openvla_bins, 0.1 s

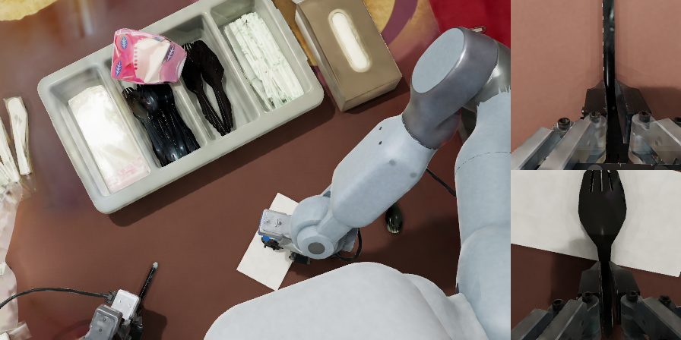R 87 150 1418, -4 20 98, 22 -95 21, 8. L -236 269 1411, 16 -20 97, 92 38 -8, 9. Camera 1449, 0 -21 -98

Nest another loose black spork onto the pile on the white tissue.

128 128 128 128 128 128 0 128 127 128 129 128 128 0
